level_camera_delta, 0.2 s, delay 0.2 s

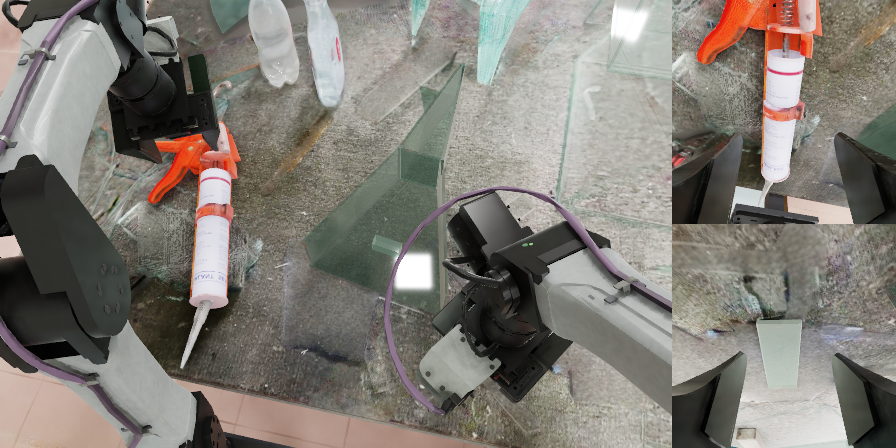R 152 665 200, -3 100 0, -67 -2 74, 71. L -257 554 425, -2 94 33, 99 -3 16, 75. Camera 709, -9 88 47, 100 10 0

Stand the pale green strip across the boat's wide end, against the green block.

R505499498500500497501 L500500500500500500501
